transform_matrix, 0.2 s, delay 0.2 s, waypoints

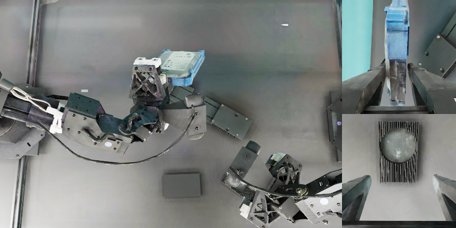R -154 -163 85, 14 18 -97, 84 -55 2, 63. L 65 45 177, 73 -27 -63, -67 -8 -74, 21. Camera -158 2 784, 23 4 -97, 2 -100 -4
right matrix: 0.530 0.836 0.144 -0.154 0.816 -0.548 0.181 -0.163 0.230 0.022 -0.973 0.085; gripper: 0.063
left matrix: -0.149 -0.671 0.726 0.065 -0.960 -0.078 -0.269 0.045 0.238 -0.737 -0.633 0.177; gripper: 0.021

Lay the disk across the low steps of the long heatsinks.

right matrix: 0.532 0.834 0.147 -0.155 0.806 -0.552 0.214 -0.154 0.260 0.005 -0.966 0.089; gripper: 0.064
left matrix: -0.372 -0.524 0.766 0.035 -0.921 0.108 -0.374 0.013 0.114 -0.845 -0.523 0.152; gripper: 0.000
